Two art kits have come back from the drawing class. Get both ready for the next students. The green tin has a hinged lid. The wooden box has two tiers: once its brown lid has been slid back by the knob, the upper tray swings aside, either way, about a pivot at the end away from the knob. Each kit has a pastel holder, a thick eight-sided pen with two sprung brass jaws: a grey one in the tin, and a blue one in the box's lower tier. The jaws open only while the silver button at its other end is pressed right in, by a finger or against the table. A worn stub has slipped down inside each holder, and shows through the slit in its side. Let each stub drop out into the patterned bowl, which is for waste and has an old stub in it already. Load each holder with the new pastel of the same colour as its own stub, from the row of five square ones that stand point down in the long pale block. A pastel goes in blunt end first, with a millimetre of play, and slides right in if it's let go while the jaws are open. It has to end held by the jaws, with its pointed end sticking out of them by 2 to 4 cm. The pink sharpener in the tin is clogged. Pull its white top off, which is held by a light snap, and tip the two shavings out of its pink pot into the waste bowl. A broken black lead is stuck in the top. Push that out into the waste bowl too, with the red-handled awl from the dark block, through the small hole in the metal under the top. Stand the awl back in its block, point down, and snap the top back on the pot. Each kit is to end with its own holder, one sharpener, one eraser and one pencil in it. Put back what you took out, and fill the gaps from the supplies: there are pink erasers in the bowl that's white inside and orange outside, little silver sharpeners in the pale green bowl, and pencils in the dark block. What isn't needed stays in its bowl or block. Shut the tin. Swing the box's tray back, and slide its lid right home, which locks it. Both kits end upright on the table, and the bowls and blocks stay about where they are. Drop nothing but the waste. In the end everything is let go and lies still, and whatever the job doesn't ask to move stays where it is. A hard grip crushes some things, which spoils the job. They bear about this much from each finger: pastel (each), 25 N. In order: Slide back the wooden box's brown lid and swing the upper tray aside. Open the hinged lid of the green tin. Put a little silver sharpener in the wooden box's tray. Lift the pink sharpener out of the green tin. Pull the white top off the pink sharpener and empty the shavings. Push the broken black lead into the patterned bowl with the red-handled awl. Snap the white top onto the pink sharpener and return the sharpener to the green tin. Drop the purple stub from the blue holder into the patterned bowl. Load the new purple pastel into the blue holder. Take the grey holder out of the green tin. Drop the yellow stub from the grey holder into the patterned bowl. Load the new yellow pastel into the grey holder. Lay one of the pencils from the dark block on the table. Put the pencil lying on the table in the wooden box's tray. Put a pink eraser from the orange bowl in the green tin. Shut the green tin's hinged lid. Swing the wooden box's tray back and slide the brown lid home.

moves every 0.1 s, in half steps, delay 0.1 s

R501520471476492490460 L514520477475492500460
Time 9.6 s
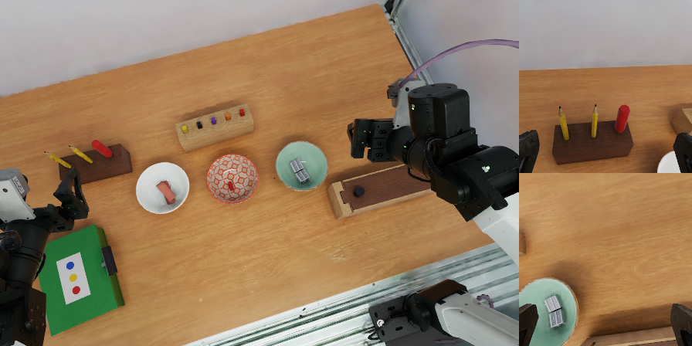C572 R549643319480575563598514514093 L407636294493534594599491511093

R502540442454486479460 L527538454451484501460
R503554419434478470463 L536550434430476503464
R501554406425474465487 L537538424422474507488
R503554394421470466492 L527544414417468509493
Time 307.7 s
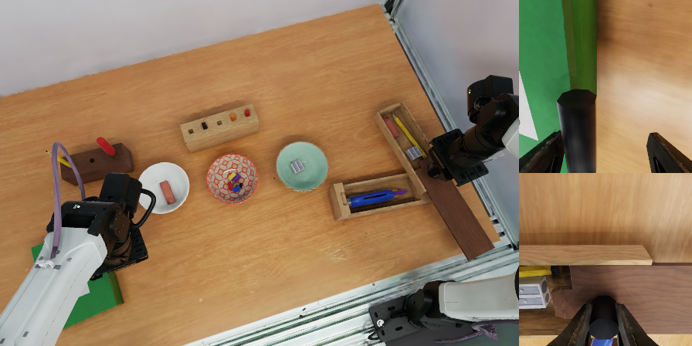C572 R592673309500600499545499411018 L425675259472594482585533541057

R497500497500440494490 L486418479493500508500
R497500497500438494490 L483438476493500508500
R497500497500438494490 L484454478495500509500
R497500495500438494490 L484456484498502508500
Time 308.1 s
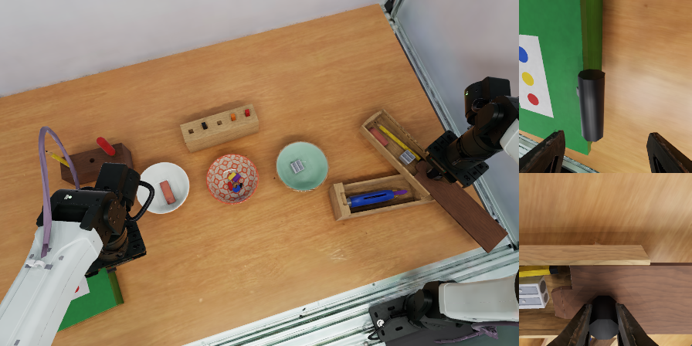C572 R591673307500600499567499426018 L426669258473594479585534541057

R495500496500438494490 L485458489501502509500
R495500496500438494490 L483458493501502509500
R485500500500440494490 L483460493503502509500
R477500501500440494490 L485468495502502507500
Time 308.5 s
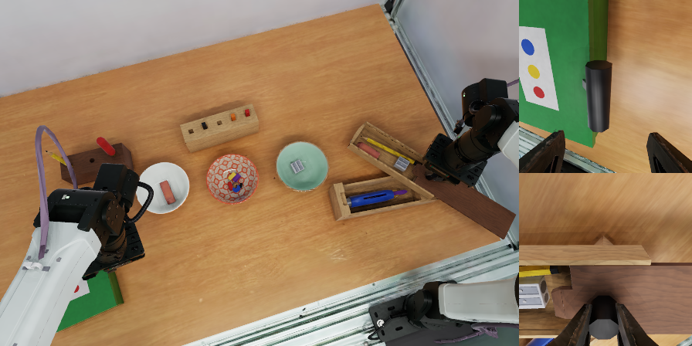C572 R590673306500600499584499446018 L426666257472594478585535541057

R468500502500438494490 L487482494500502506500
R466500500500440494490 L490496497
R470500495500440494490 L496504499
R476500490500442494490 L499504502
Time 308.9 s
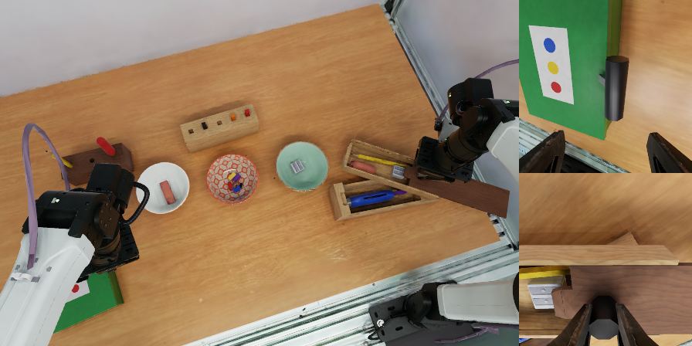C572 R584673306500600499596499472018 L424663257469593479584537540057

R482500484500442494490 L501506503
R487500481500440494490 L501506503
R495498477499440496490 L501506503
R498498474499440496490 L501506503
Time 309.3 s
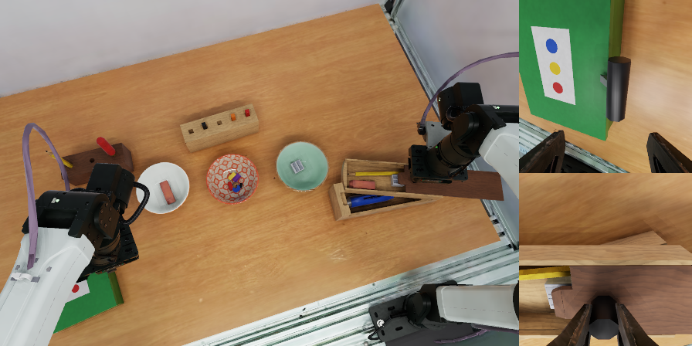C572 R581673303500600499600500497018 L424662257469593479584537540057

R500498479499454496490 L501506503
R500498485499470496490 L501506503
R471496485499484496490 L501506503
R441496481499490497490 L501504503
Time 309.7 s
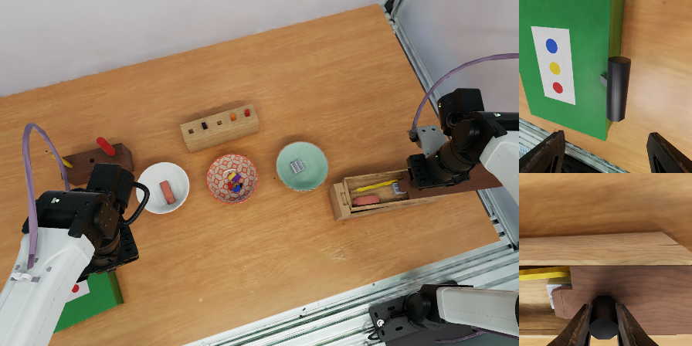C572 R581673301500600499599500517018 L424662257469593479584537540057

R441496481499492497490 L501504503
R435496481 L501504503
R436496484502504501490 L501504503
R440496485
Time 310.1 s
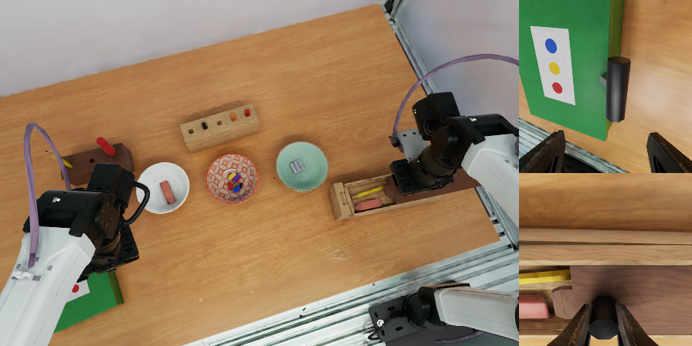C572 R572673298501600498597500524018 L424663257469593479584537540057

R444496486502506501490
R451496490501506503490
R454496492501506503490
R458496493501506503490
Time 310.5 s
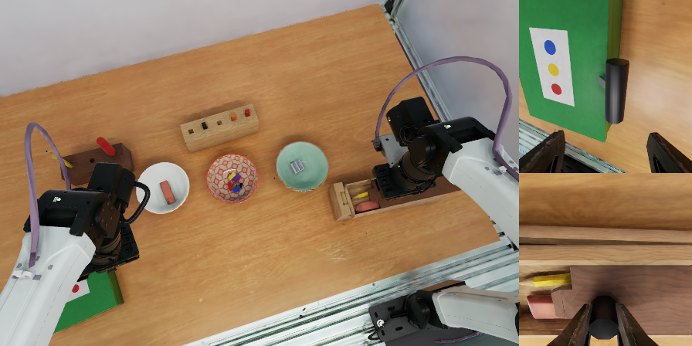C572 R564673295501600498597500525018 L424663257469593479584537540057

R470496497501506503490
R472496497501506503490
R473496498501506503490
R471496499501506503490
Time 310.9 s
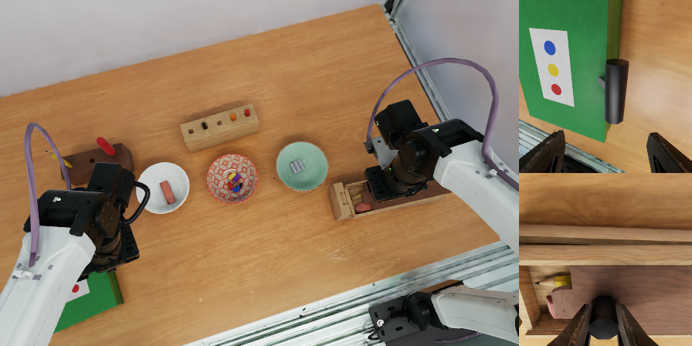C572 R560673294501600498597500525018 L424663257469593480584537540057

R471496499501506503490
R471496499501506503490
R472496502501506503490
R478496503501506503490
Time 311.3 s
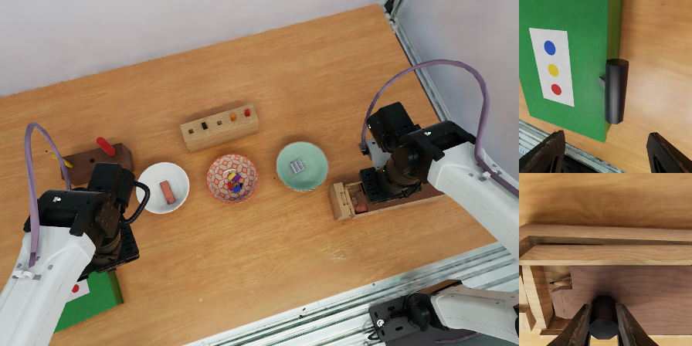C572 R557673294501600499597500525018 L424663257469593480584537540057

R484496503499506502490
R486496504499506502490
R488496505
R489496503
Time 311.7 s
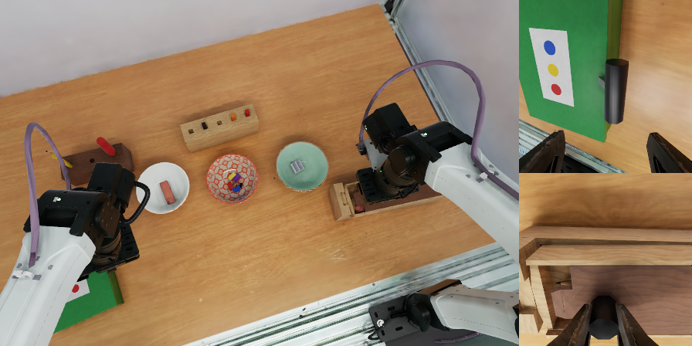C572 R556673294500600499597500524018 L424663257469593480584537540057

R493496502
R496496501
R498496499
R498496499
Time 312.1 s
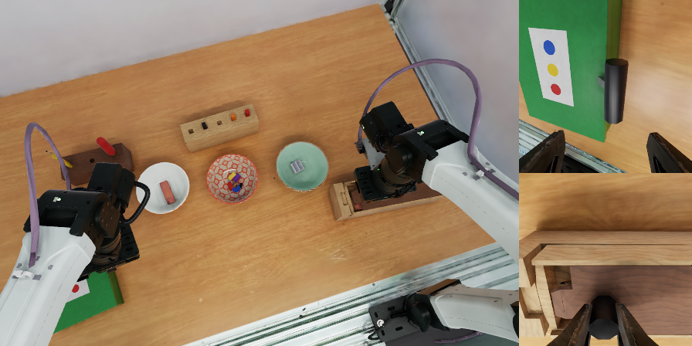C572 R555673294500600499598500522018 L424663257469593479584537540057

R497496501
R497496501
R499496502
R499496502
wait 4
R496496501
R493496502
R489498503
R488498505503502499490
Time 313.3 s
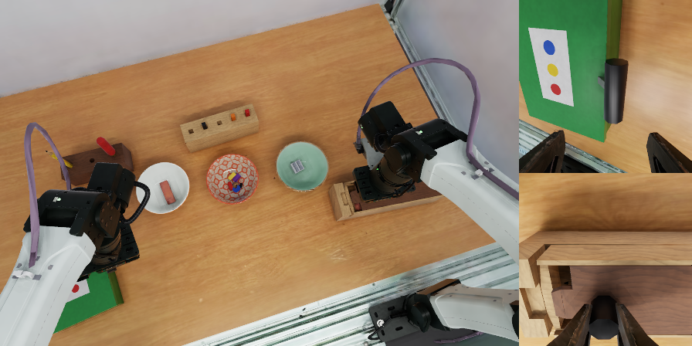C572 R555673294500600498597500522018 L424663257469593479584537540057

R484498505
R482498505
R484498505
R484498505
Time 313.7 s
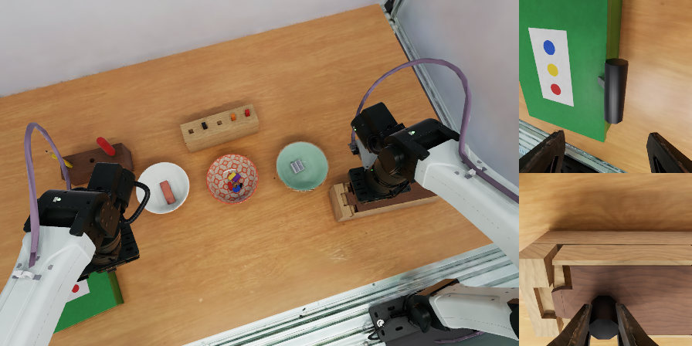C572 R552673293501600497597500523018 L424663257469593479584537540057

R484498505
R484498505
R488498505
R494498506
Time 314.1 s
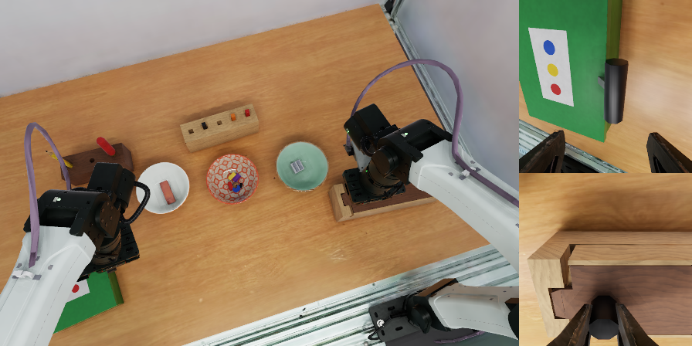C572 R550673293500600497597500523018 L424663257469593479584537540057

R496498507
R498498508
R498498508
R498498508
R498498508
R500498506
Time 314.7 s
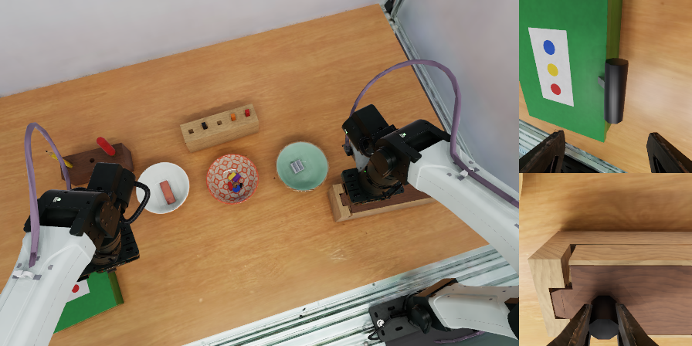C572 R549673293500600497597500522018 L424663257469593479584537540057

R500500506
R503500505
R503500503
R503500503
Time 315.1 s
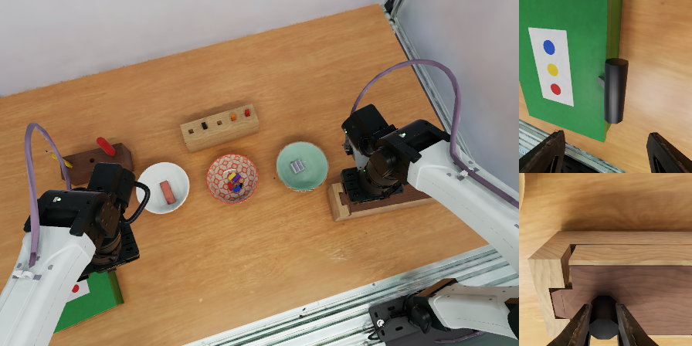C572 R549673293500600498598501521018 L424663257469593479584537540057

R503500503
R503500503
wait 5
R501500503502500501529
R501500503502500501529
R502500501500500500523
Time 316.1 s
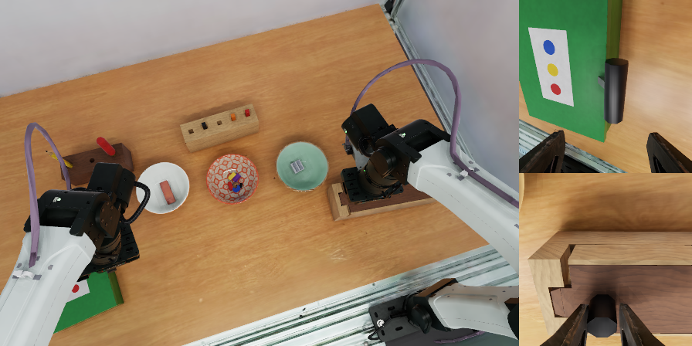C572 R549673294500600499598500521034 L424663257469593479584537540057

R501504496
R500504494
R500504494
R498502493
R498500493
R496496492
R496494492
R498468493
R498444493
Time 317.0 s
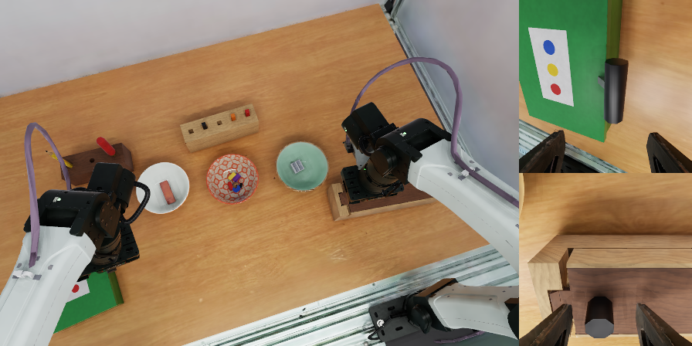C572 R549672294501600500598499521045 L424663257469593479584537540057

R498424493
R499418489
R504428482494500500500
R505436478492500499500
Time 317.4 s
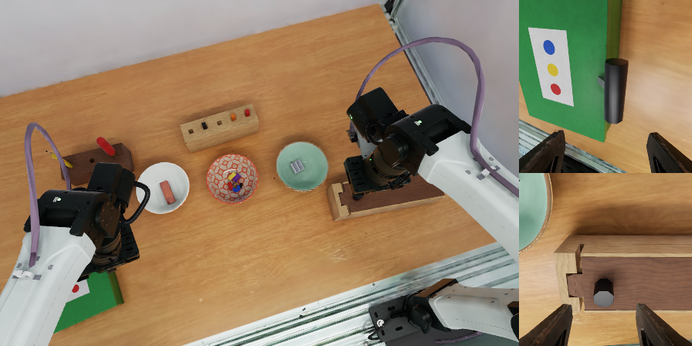C572 R548661296499600503598500521045 L424663257469593479584537540057

R505460477490500497500
R505478478490500499500
R504492480492500499500
R501496484494500500500
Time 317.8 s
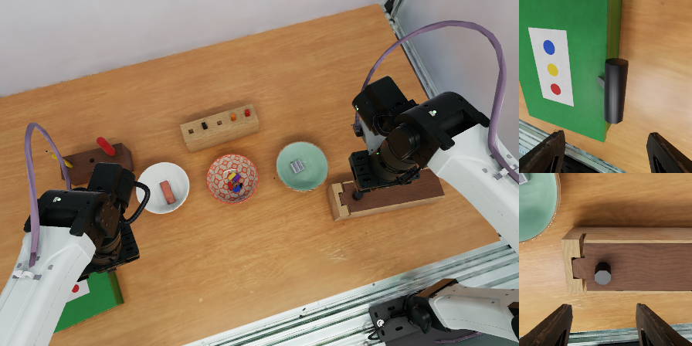C572 R549655295500600501598500521045 L424663257469593479584537540057

R499496489
R499496489
R499496491
R497496495
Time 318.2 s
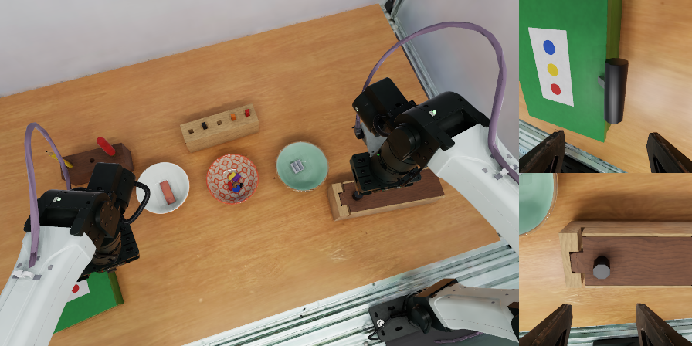C572 R549655294501600499598500521045 L424663257469593479584537540057

R497498497
hold
hold
hold
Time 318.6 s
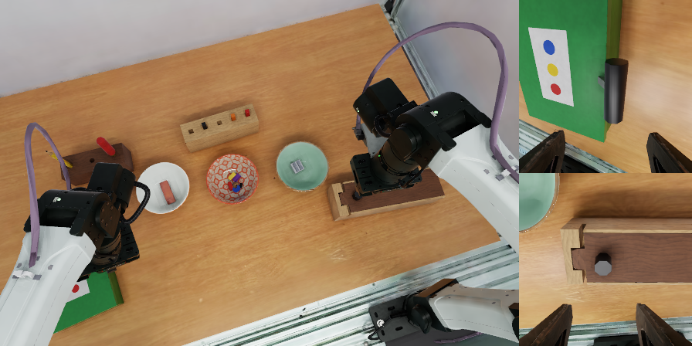C572 R549655293500600499598500521045 L424663257469593479584537540057

hold
hold
hold
hold
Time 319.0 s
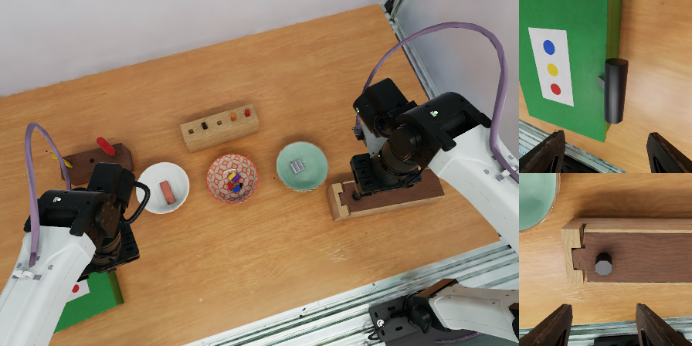C572 R549655293500600499598500521045 L424663257469593479584537540057

hold
hold
hold
hold
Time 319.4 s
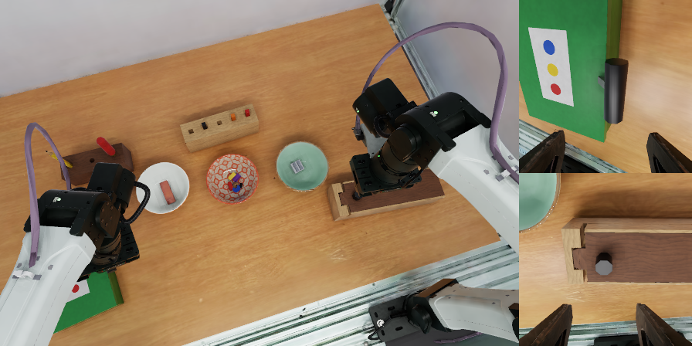C572 R549655293500600499598500521045 L424663257469593479584537540057

hold
hold
hold
hold
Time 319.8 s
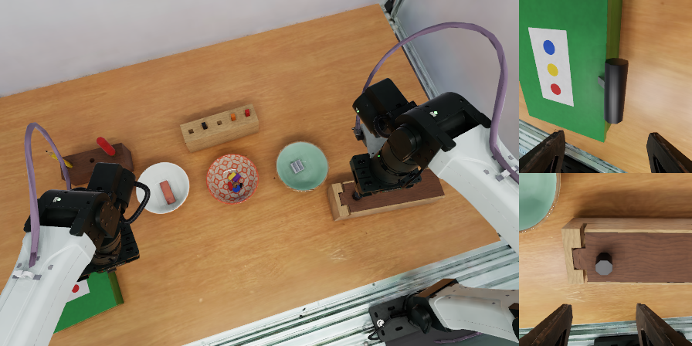C572 R549655293500600499598500521045 L424663257469593479584537540057

done
